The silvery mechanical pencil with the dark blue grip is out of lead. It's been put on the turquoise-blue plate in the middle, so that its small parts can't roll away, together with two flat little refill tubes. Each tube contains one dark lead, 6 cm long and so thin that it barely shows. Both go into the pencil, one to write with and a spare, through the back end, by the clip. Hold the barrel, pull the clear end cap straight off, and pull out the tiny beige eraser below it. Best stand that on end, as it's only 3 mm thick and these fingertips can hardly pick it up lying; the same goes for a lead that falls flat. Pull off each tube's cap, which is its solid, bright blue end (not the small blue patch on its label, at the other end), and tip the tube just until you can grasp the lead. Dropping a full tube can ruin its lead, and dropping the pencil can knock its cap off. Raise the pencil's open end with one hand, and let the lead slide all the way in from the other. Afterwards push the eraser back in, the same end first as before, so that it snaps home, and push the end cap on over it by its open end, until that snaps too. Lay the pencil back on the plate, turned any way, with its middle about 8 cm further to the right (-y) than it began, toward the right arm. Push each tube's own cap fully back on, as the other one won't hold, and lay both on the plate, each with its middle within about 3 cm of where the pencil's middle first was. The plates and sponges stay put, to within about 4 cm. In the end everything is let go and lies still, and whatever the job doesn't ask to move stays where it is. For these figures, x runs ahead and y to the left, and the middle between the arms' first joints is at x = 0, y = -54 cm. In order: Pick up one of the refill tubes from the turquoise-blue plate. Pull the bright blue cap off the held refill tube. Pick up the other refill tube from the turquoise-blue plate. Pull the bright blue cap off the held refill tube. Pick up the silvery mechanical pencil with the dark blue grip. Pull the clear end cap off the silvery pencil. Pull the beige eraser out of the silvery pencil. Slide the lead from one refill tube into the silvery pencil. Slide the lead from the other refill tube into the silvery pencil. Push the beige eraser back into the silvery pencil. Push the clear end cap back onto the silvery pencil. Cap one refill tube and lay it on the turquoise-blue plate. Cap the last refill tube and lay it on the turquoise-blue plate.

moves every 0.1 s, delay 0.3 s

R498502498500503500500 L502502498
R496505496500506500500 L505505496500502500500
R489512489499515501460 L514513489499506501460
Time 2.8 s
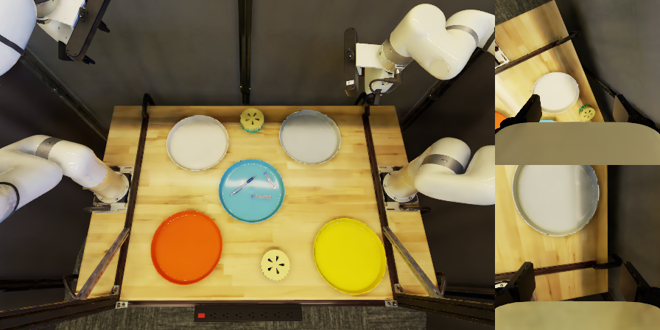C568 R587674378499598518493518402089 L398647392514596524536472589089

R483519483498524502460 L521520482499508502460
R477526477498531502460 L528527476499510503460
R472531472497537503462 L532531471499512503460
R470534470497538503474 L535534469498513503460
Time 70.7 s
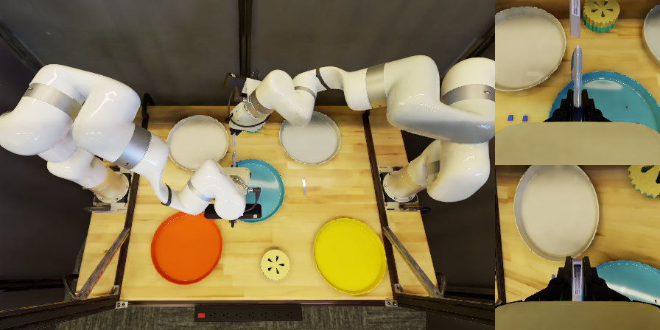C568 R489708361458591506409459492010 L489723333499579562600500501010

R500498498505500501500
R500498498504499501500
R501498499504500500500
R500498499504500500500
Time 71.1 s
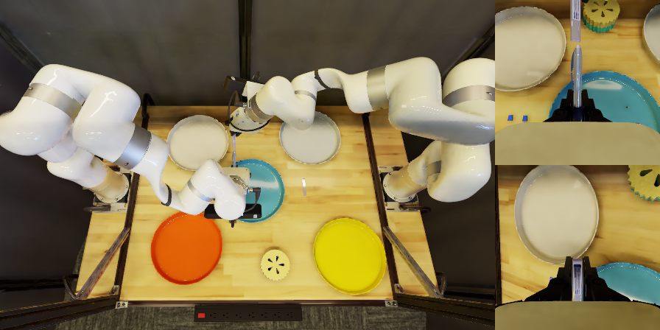C568 R489707361458590512409459489010 L489723333499579562600500501010

R500498499504500500500
R500498499504500500500
R500498498504500500500
R500498499504500500500
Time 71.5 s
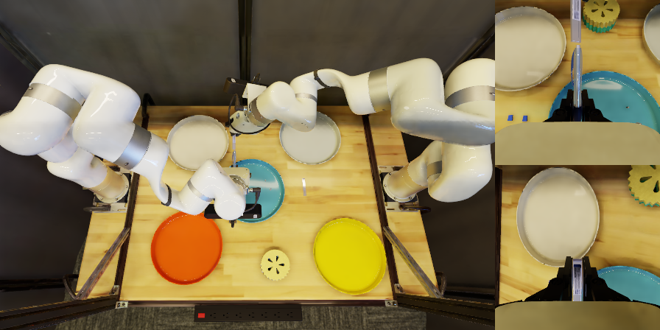C568 R489706360458589517409460487010 L489723333499579562600500501010

R500498499504499500500
R500498499503500500500
R500498498503500500500
R500497499504500501500
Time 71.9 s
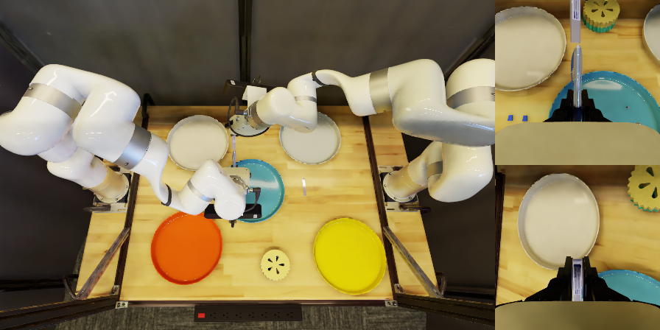C568 R489706360458588522409461484010 L489723333499579562600500501010

R500497499504500501500
R500498498504500500500
R500498498505500500500
R500497498506500500500
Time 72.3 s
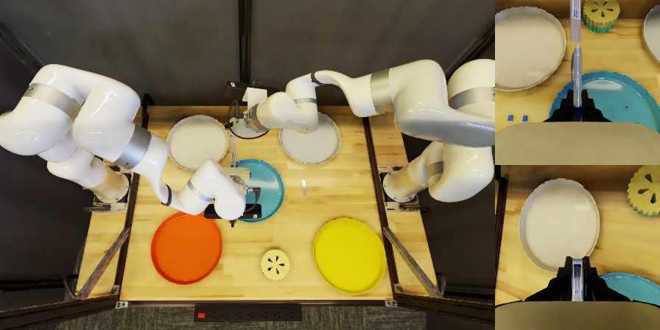C568 R489705360458587526410461482010 L489723333499579562600500501010

R500496498507500500500
R499495497507499501500
R499495497507499501500
R500496497507500500500
